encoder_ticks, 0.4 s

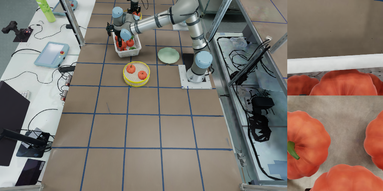R joints 81 -76 116 -137 -93 50, 544 -340 76, 8 -8 -99, -86 -50 -3, 72. L joints -101 -121 -86 -56 84 -23, 654 81 98, 9 -13 -99, 20 -97 15, 80. Camera 460 1128 1017, -2 -49 -87, -100 -1 3
2966,1180,3368,493,992,2619,72,900,667,1066,1414,2999,1787,80

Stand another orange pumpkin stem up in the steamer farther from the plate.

2966,1209,3385,448,993,2619,50,896,643,1053,1453,3001,1777,76
